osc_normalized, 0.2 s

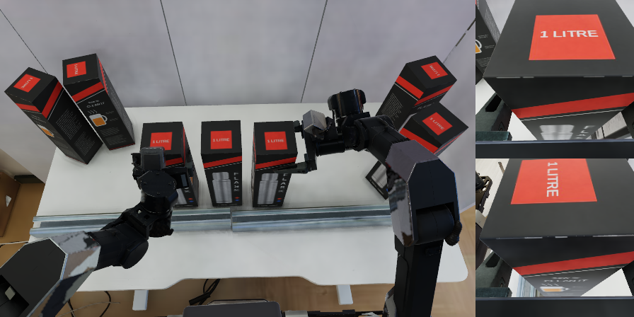R 395 -105 252, -1 96 -28, 100 1 0, 96. L 393 150 255, 96 2 -26, 2 -100 -1, 97. Camera 21 -11 891, 49 0 -87, -3 -100 -1

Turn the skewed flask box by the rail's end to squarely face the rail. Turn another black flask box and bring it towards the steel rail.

[0.000, -0.171, 0.013, 0.002, -0.007, 0.003, -1.00, -0.169, -0.003, 0.014, -0.003, -0.003, 0.003, -1.00]
